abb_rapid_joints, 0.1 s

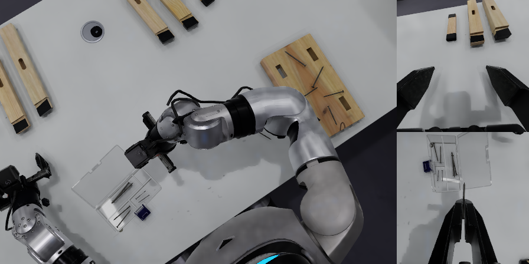R joints -59 -31 55 -12 22 62 45, 267 33 80, 7 51 -86, 99 4 10, 2. L joints -25 27 7 28 -5 30 -20, 415 278 32, 84 -1 -53, -8 -99 -10, 85. Camera 142 -9 773, 14 -10 -98, -58 -81 0
T_ROB_R: MoveAbsJ [-59.0,-31.1,55.2,-12.3,22.0,62.4,44.6], vmax, fine, tool0;
T_ROB_R: g_MoveTo 1.8;
T_ROB_L: MoveAbsJ [-25.4,27.4,7.3,28.0,-5.2,29.6,-19.5], vmax, fine, tool0;
T_ROB_L: g_MoveTo 85.0;

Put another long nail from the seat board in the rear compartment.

T_ROB_R: MoveAbsJ [-62.4,-22.0,58.2,-9.0,20.4,64.8,42.0], vmax, fine, tool0;
T_ROB_R: g_MoveTo 0.0;
